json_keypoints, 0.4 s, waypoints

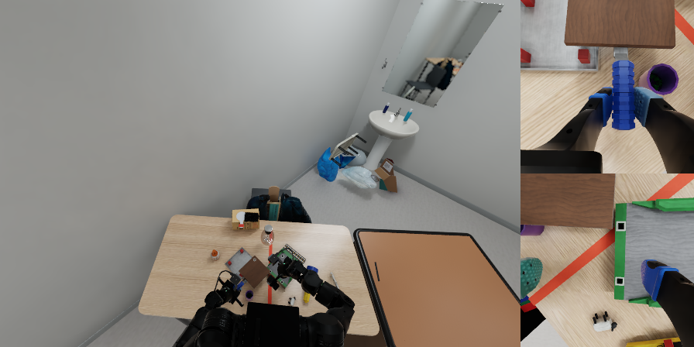R 269 -39 114, 11 36 -93, 75 -64 -16, 94. L 210 145 86, 44 -40 -81, -65 -76 2, 20. Camera -75 47 1195, 70 1 -72, 4 -100 2
{"right": {"points": [256.1, -82.3, 225.2, 225.9, -2.6, 123.2, 311.7, -75.7, 104.6]}, "left": {"points": [157.5, 193.2, 182.4, 196.8, 130.2, 86.1, 222.9, 160.4, 85.2]}}

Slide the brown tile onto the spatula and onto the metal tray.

{"right": {"points": [256.3, -82.1, 225.3, 225.7, -2.2, 123.3, 312.2, -75.9, 104.6]}, "left": {"points": [200.7, 261.4, 172.2, 249.9, 206.1, 77.1, 263.1, 221.7, 77.1]}}
